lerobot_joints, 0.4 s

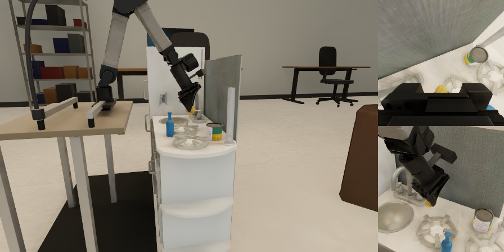R joints 8 107 49 -4 16 26, 357 21 86, 49 -21 -85, -38 -92 1, 29. Camera 163 -946 281, 19 94 -27, 98 -19 0
{"j1.pos": 7.8, "j2.pos": 106.5, "j3.pos": 49.0, "j4.pos": -4.4, "j5.pos": 15.9, "j6.pos": 26.3, "grip.pos": 40}

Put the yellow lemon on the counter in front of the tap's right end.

{"j1.pos": 10.1, "j2.pos": 117.8, "j3.pos": 51.1, "j4.pos": 5.8, "j5.pos": 8.2, "j6.pos": 14.1, "grip.pos": 31}
